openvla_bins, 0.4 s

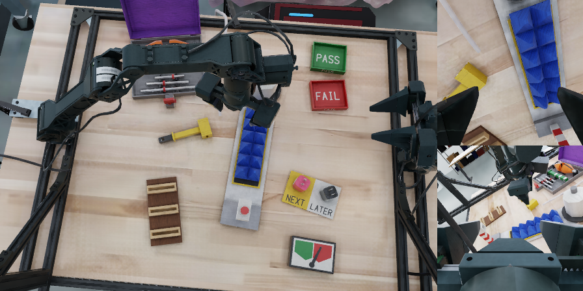R 308 -47 724, -94 1 34, 24 -70 68, 79. L 42 -72 888, 3 40 92, 88 43 -22, 79. Camera 964, 0 -26 -97

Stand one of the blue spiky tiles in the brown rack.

128 128 128 128 128 128 254 143 176 145 119 112 97 255
